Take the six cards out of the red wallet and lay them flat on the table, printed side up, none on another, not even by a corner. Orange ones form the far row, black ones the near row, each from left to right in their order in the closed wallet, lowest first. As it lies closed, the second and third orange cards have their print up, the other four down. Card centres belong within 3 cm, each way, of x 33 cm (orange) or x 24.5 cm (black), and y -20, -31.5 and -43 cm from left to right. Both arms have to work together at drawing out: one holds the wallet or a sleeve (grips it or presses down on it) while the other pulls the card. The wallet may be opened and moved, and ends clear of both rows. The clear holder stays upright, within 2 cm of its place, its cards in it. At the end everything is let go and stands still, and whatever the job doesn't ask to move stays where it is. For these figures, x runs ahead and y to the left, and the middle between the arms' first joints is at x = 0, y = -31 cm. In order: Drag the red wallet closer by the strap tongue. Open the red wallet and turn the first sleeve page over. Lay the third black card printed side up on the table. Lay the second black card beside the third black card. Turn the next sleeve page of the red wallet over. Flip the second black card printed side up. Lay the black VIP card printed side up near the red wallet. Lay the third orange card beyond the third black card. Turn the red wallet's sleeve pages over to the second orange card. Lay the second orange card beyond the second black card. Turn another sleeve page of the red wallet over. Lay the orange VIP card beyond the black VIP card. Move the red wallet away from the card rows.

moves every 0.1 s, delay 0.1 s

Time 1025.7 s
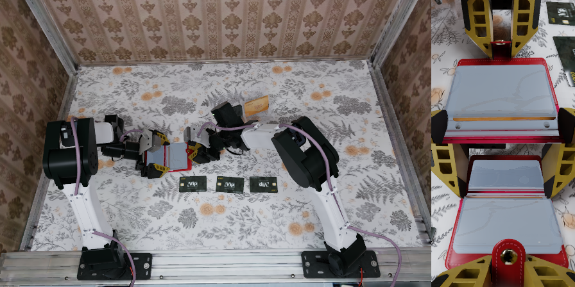C560 R472735376418557494494501600021 L457735375589545505507498400092

L501499499
L501499499
L501499499
L501499498
L501499499
L501499499
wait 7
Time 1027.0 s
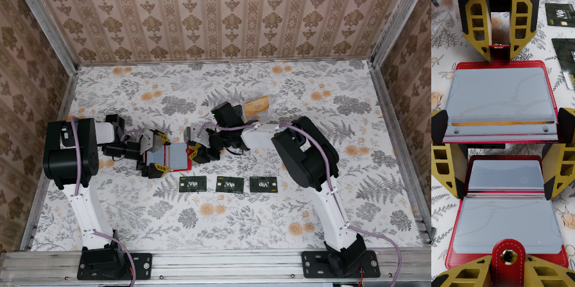C560 R472735376418557494494501600021 L457735375589545505506499400092

hold
L498501500
L498501500
hold
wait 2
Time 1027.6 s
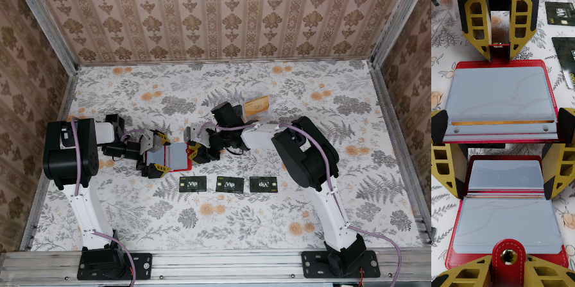C560 R472735376418557494494501600021 L457735375589546505506499400092

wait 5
L499501500500500500494
L499501500500500500494
L500501500500500500489
L500500500500500500490
L500500500500500500492
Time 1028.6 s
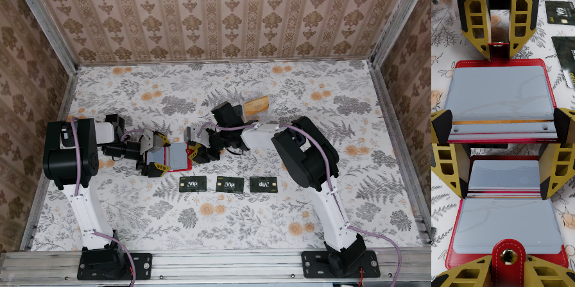C560 R472735376418557494494501600021 L457735375589546505506499400084

L500500500500500500494
L500500500500500500494
L500500500500500500504
L495500500
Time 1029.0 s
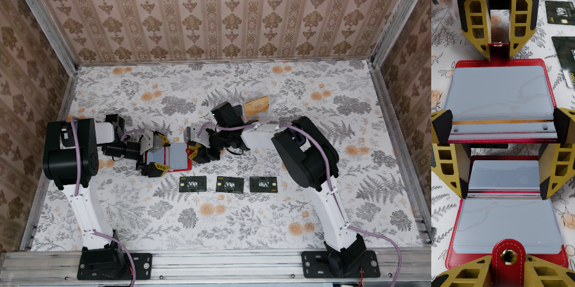C560 R472735376418557494494501600021 L457735375589546505506499400084

L491499500
L489499499
L486498498
L485498499
L485498500
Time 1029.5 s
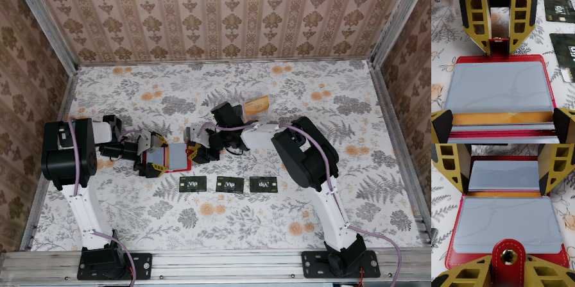C560 R472735376418556494493501600021 L454735374588547505507498400084

L485497500
L484497500
L481498500
L480499499500502497500
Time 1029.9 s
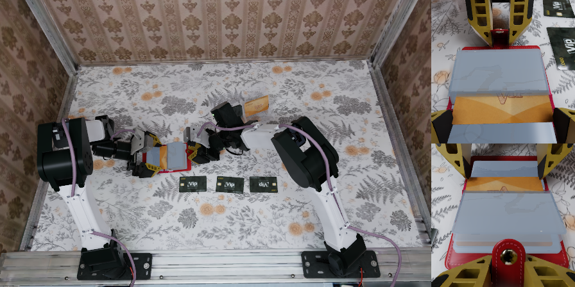C560 R472735376418556494493501600021 L449734374587548506507498400084

L487501499500502497500
L489500498500502497500
L491499498500501497500
L489499500500501497500
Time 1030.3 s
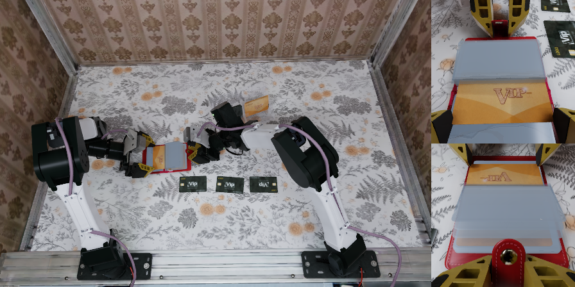C560 R472735376418556494493501600021 L444733374587549506507498400084

L491500501500500497500
L493499501500500497500
L494498500500499496500
L493497501500498496500
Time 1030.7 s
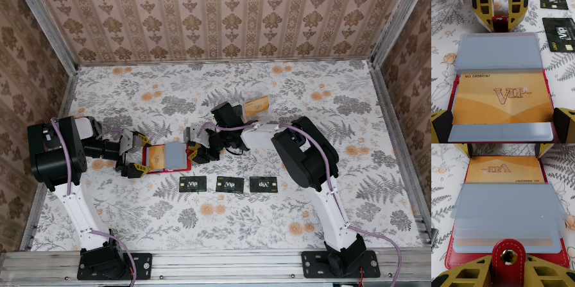C560 R472735376418556494493501600021 L442733373587549506508499400084

L491496501500498496500
L493496501500498496500
L497496501500499496500
L499496502500500497500
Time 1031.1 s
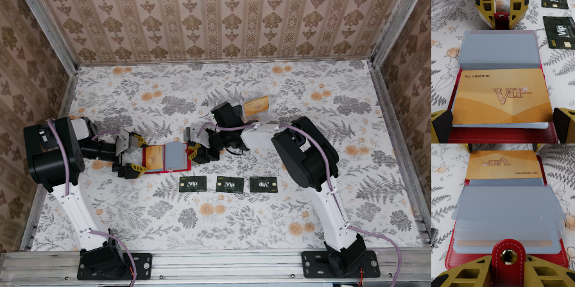C560 R472735376418556494493501600021 L439732373587549508510498401084

L500497502501500497500
L500497502501500497500
L500497503501500497500
L500497503501500497500
L500497503501500497500
L500497503501500497500
L500497503501500497500
L500497503501500497500
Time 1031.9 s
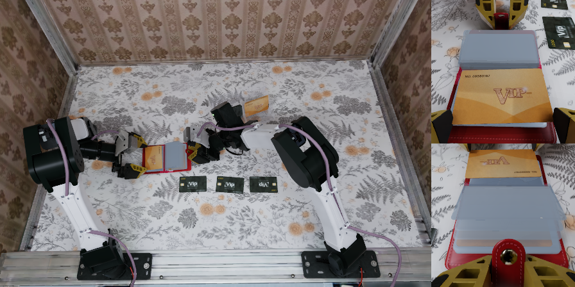C560 R472735376418556494493501600021 L439732373587549508510498401084

L500498502501500497500
L501499501500500497500
L502500500499499497500
L502500501499499497500
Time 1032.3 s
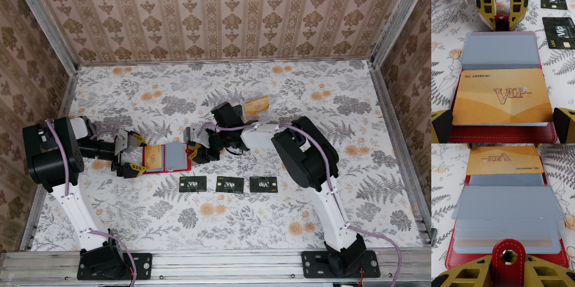C560 R472735376418556494494501600021 L439731373587549508509499400084

L502500501499499497500
L502500501499499497500
L502500501499499497500
L502500501499499497500
L502500501499499497500
L501501501499499497500
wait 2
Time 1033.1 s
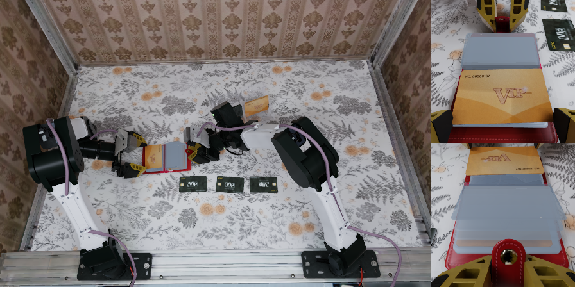C560 R472735376418556494494501600021 L439731373588547508510498401084

hold
hold
hold
hold
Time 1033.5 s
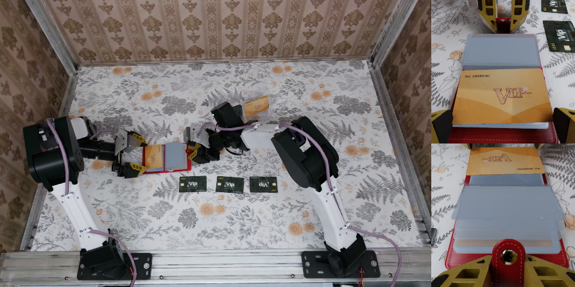C560 R472735376418556494494501600021 L439731373588546508510498401084

hold
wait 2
R500500500500500500526 L502492497500498501500
R500500500500500500526 L503483494500496502500
R501499500500500500517 L505476491500494503500
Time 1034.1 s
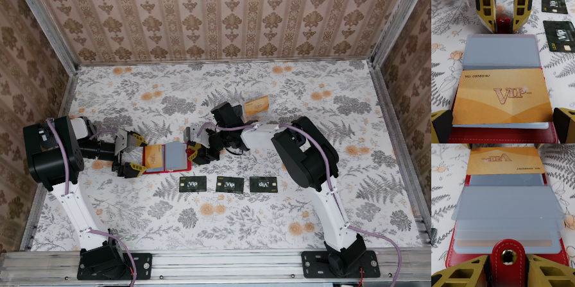C560 R472735376418557494494501600036 L439731373588546508511497401084

R503498500 L506469491501493504500
R512494500 L511469494503489505500
R521489501 L515474494502485505500
R537481499500503499500 L521478494501482504500
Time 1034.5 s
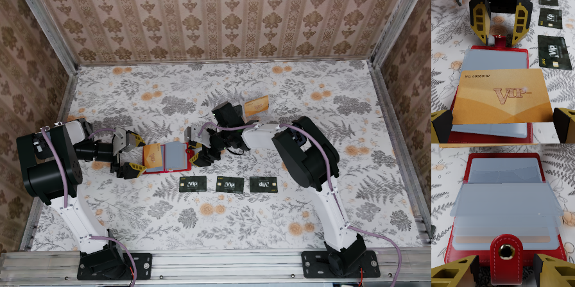C560 R474736377418557495495501600045 L441723369586548514518496402084

R547474497499506497500 L524479499502480504500
R557470493498509495500 L524480503503478504500
R561469492498512492500 L523480506503477505500
R566473491497514490500 L525484511503473506500
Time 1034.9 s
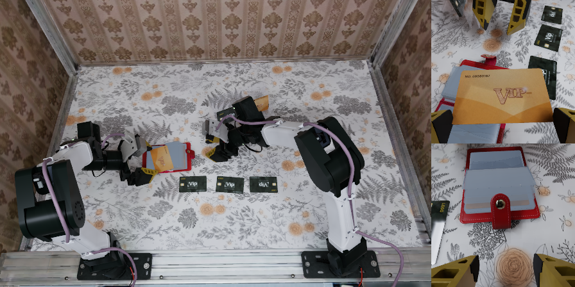C560 R490727378419559503504500600045 L450717362583550525533493406084

R568478490495515488500 L529487516503469506500
R570481489494516488500 L532490519504465505500
R571483488493516487500 L532488524505461504500
R571486485492517487500 L531484529508458502500
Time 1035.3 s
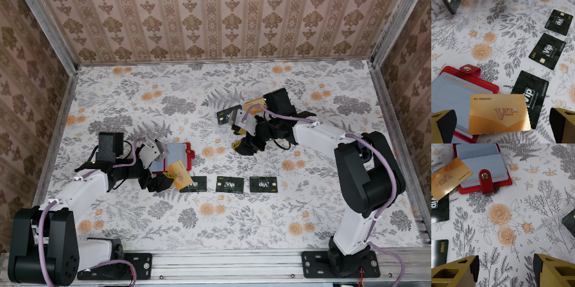C560 R511715378426565518522498598045 L464717357574558534548491413078

R571487483491518488500 L530480532510455501500
R572494478488523489500 L533481534512453499500
R573499475486527490500 L537482535514452497500
R572502473485531491500 L545485538516452494500
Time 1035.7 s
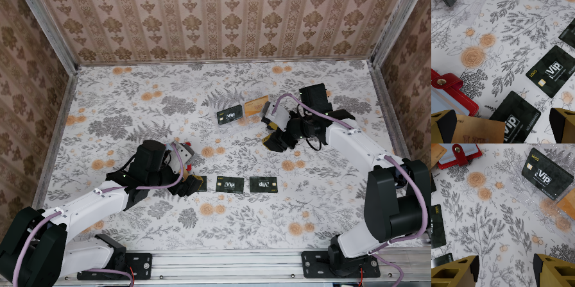C560 R535707376439572532543497590045 L479721355556567548568495426078

R572501474484533493500 L553479542519452491500
R572501475484535494500 L560472544523453487500
R572501475484535494500 L563470541524453485500
R571502474484535495500 L563473536523454484500
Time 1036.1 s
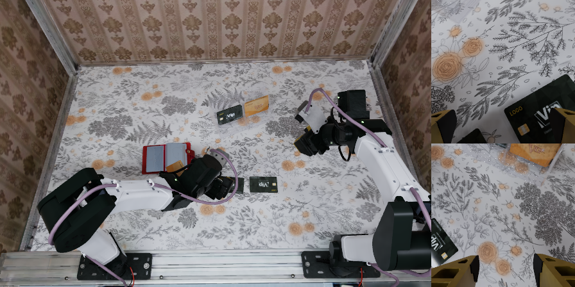C560 R559703372458578545571498570045 L498729358533570563586506449078

R571502473484535495500 L561478530521456485500
R546502479487525497500 L547486524518462488500
R522501486491514499500 L535494518516469491500
R503499494494505501500 L523499514514475493500
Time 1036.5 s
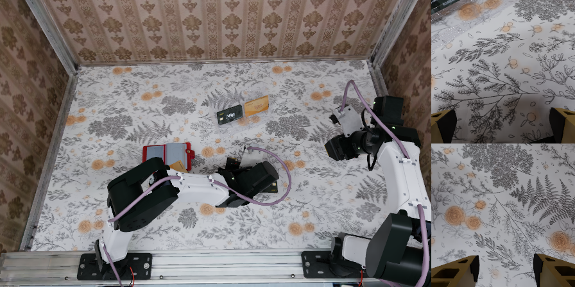C560 R580704366477585547590500544045 L522730365516561577597504476078

R499496497497503501500 L522501513514479494500
R499495499498502501500 L516499510513483494500
R499495500 L510496508513487494500
R499495500 L502493506512490495500
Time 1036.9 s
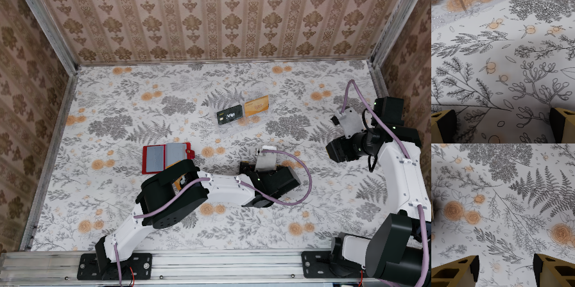C560 R581705364478587545591501542045 L530737367506559581599504490078

R498495500 L499496505511492496500
R498495500 L499496504510493496500
R498495500 L499496504510494497500
R499495500 L499496504509494497500
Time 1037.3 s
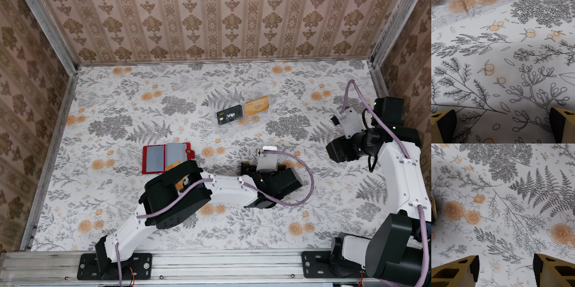C560 R581705364478587545591501542045 L531737368504557582600503493078

R499495500 L499496504509494497500
R499495501 L499496504509494497500
R499495501 L499496504509495497500
R499495501 L499496504509495498500
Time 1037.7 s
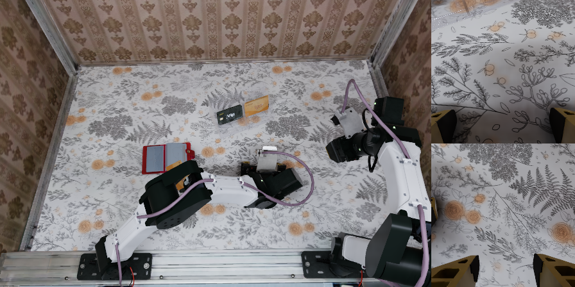C560 R581705364478587545591501542045 L531737368504557582600502494078

R499495501 L499496504509495498500
R499495501 L499495504509495498500
R499495501 L499496504509495498500
R499496501 L499496503509495498500
R499496501 L499496504509495498500
R499496501 L499496504509495498500
R499498501 L499496504509495498500
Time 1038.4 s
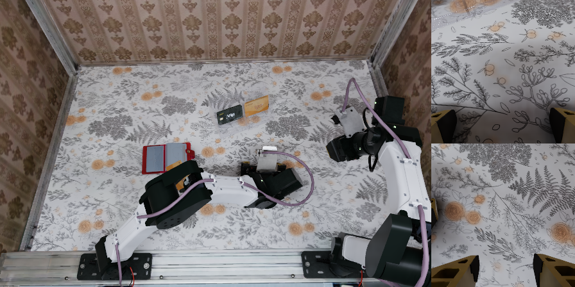C560 R581704364478587545591501541045 L531737368504557582600502494078

R499498501 L499496504509495498500
R499498501 L499496504509495498500
R499498501 L499496503508495498500
R499498501 L499496503506496498500
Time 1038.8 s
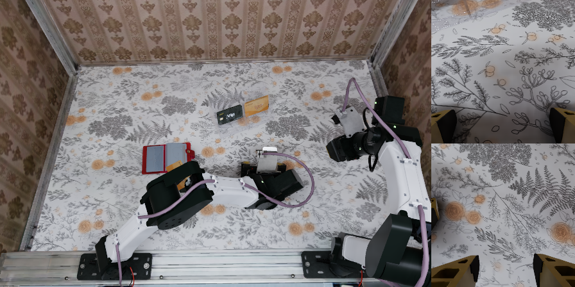C560 R581704364478587545591501541045 L531737368503554584600502495078

R499499501 L498496502504497498500
L498496502503498499500
L498496502503498499500
L498496502503498499500
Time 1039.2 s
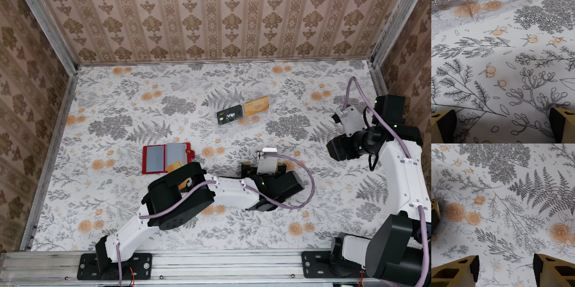C560 R581703364479587545591501541045 L531737368502553585600501497078

R499501500499500500529 L495481502503498499516
R499501500499500500529 L493467501503498499516
R500501500499500500515 L484456500502500499509
L477444499501503499500
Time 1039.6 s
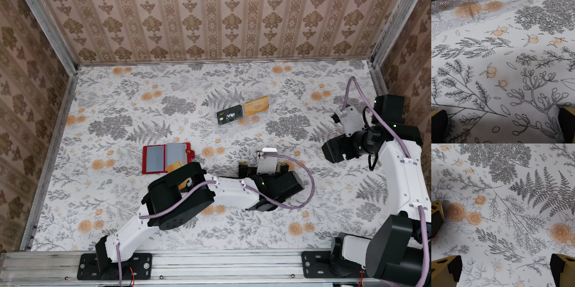C560 R580703364479587545591501541073 L530737368501553585600502497093

L466442499500507498500
L463445501499512496500
L460454504499514496500
L476464506500512494500
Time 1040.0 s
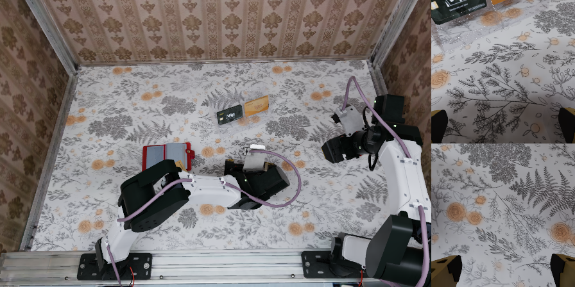C560 R580703364479587545591501541073 L518728365504557582599507490093

R500502500 L481465504500514493500
R499502500 L481464502500516492500
L471462500499518493500
L480460504502515491500
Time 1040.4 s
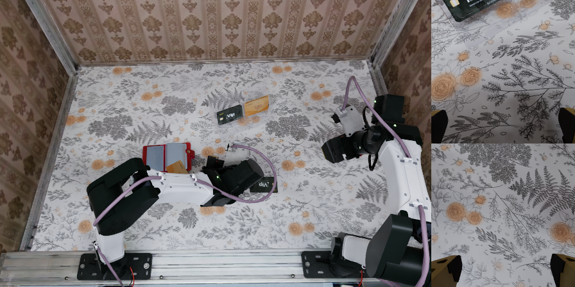C560 R580703364479587545591502541073 L506726365511563577597509478093

R488502499 L482460504502516491500
R477502499498499499500 L480465501501518492500
R469503498497499499500 L472466499500519494500
R478502498 L479466501502515493500
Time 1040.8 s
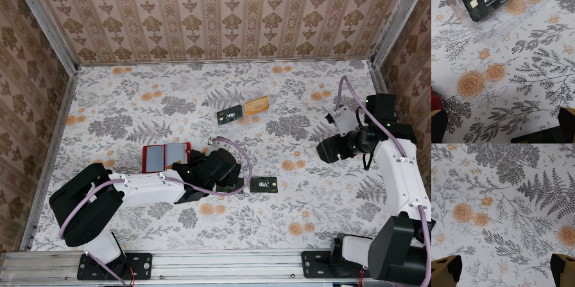C560 R575703364478588542590502543073 L495722365521566572594506467093

R477502497498503498500 L480467499502517494500
R472502497497504498500 L475473495500519496500
R463502497497502498500 L466475493498521497500
R473501499498504498500 L474476494500517497500
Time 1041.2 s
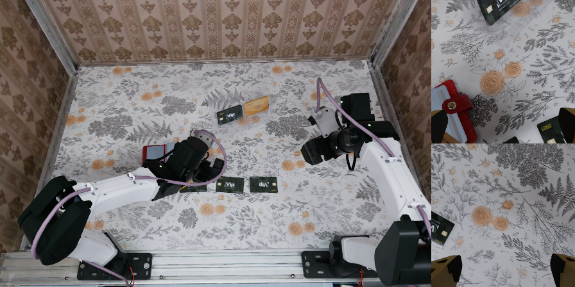C560 R564704363478590538589502546073 L484716366531568567590502456093

R475501501498505498500 L479481492501520497500
R471502501497505497500 L480488490502522497500
R463503501497504497500 L473491491502523496500
R474502501498504498500 L483487493504519496500
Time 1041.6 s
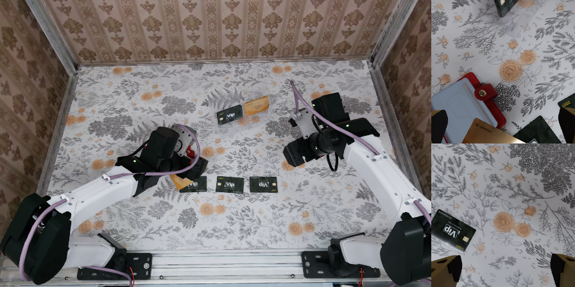C560 R553705362479591535588502547073 L473715367538571559584499446093

R476502501498505497500 L488485493506521495500
R474502501497505497500 L488487493507523494500
R463502500497503497500 L479489495507523493500
R473503499497503498500 L487487494508520494500
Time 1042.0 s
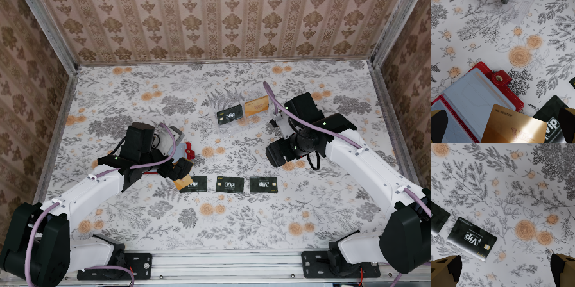C560 R541705362481593532588502547073 L464716367547571553577497436093

R476504499497504497500 L491487493508522494500
R473503499497504496500 L490490492508524494500
R465504499496504496500 L481493495507524494500
R473504498497503497500 L488490496508520495500
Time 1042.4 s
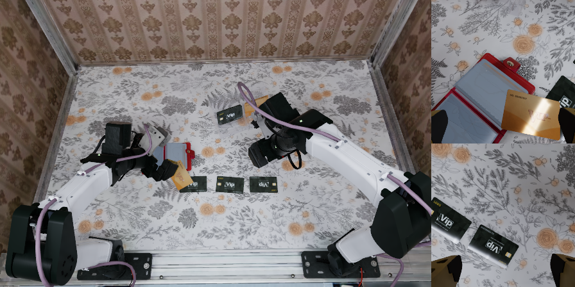C560 R530706361482594529588502548073 L456718367555570546568494427093

R476505498497504496500 L491484498510522494500
R474505498497503496500 L489481500511523493500
R466505499496503496500 L480484502510523493500
R474506497497502496500 L487485499510519494500
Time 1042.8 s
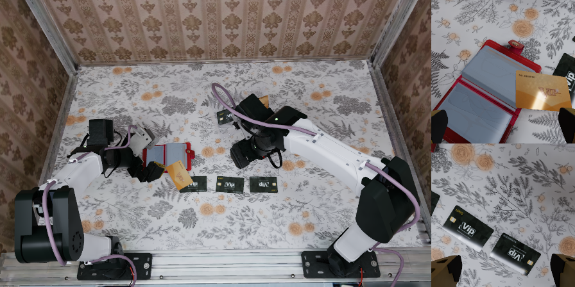C560 R518706360484595526588502548073 L448720368563568537556493418093

R476509496496502496500 L490485494509520494500
R475510496496502496500 L487485494509521493500
R466513496496501496500 L480487497508522492500
R475512496497501497500 L485487496508517493500
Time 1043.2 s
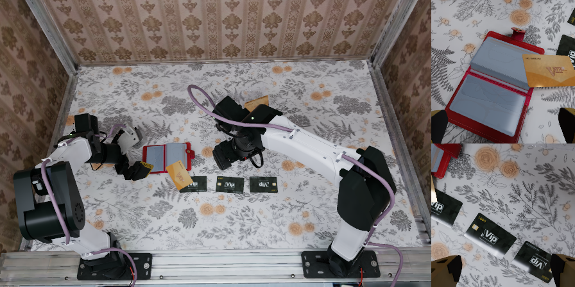C560 R507708359484596522587503548073 L441721369569566529543494410093

R476513495497501497500 L488486492508518493500
R475512495497502497500 L487485491507519492500
R465513496496501497500 L480486495507519492500
R474513495497501497500 L486487493505514492500
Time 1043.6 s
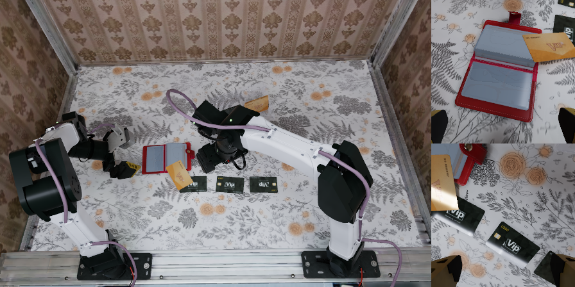C560 R496710358484597519587504549073 L432723371574564519528496404093

R475515494496501496500 L499483489504510493500
R475515494495501496500 L507480489503506493500
R466516495495500497500 L508481492503504494500
R476516493495500497500 L507482495503502494500
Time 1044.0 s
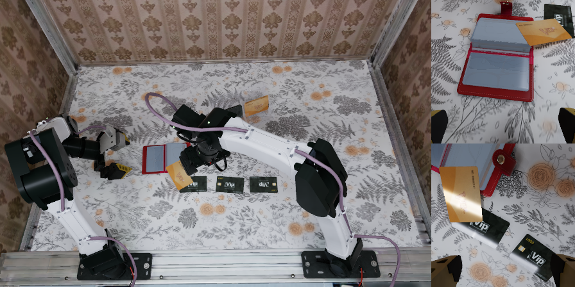C560 R484712358484597517587505550073 L428723369577562514519497402093

R479520491495500496500 L507483497502501495500
R481520492494500496500 L506483498502500495500
R479519494495500497500 L506483498502499495500
R485524494495500496500 L506483498502499495500
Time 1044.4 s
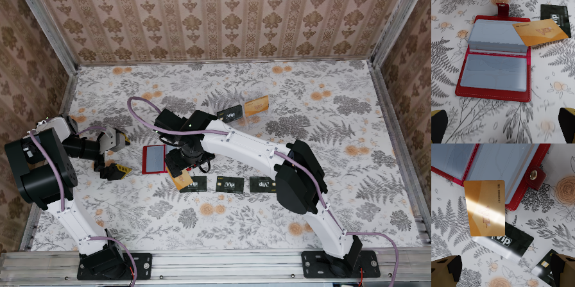C560 R474716357484597516586506550073 L429723369577562513518498402093

R493526494496500496500 L506483498501499495500
R497525497496500496500 L506483498501499495500
R499520498497500497500 L506483498502499495500
R497518499498500498500 L506483498502499495500
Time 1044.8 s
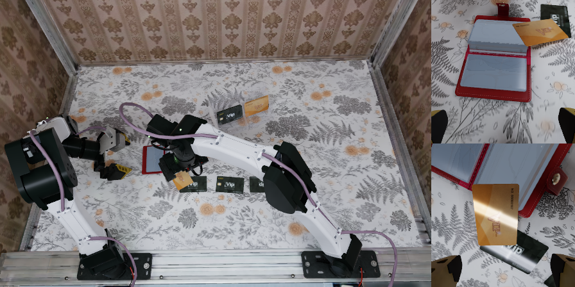C560 R471721357486598514586505550073 L429723369577562513518498402093

R496516499 L506483498502499495500
R495517499 L506483498501499495500
R495518499 L506483498501499495500
R494519500 L505484498502499495500
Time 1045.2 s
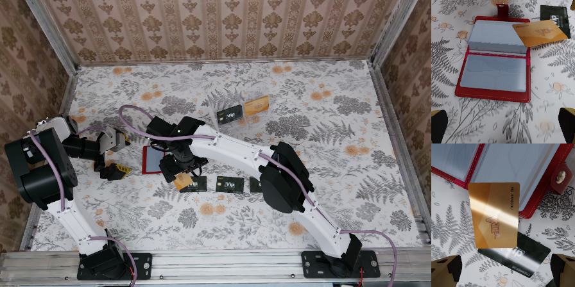C560 R471723356488598513587504550073 L429723369578562513518498402093

R493516501 L505485499502499495500
R493513501 L504485499502500496500
R492511502 L505485499502500496500
R493509502 L504485499502500496500
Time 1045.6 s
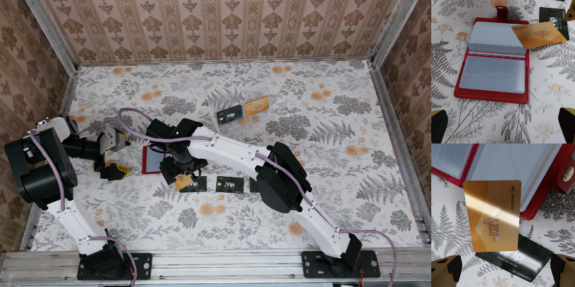C560 R471726356490599512587503550073 L429723368578561512518497402093

R493509501 L504486500502499496500
R494509501 L504486500502499496500
R494509501 L504486500502499496500
R494509501 L504486500502499496500
R494510500 L504486500502499496500
R494509501 L504486500502499496500
R494509501 L504486500502499496500
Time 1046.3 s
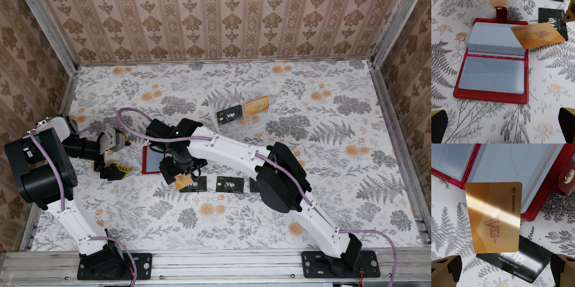C560 R470726356489599512587503550073 L429723368579561512518497402093

R494509500 L503487500502500497500
R494509501 L502489500503500498500
R494510500 L501491501
R494509501 L501493500
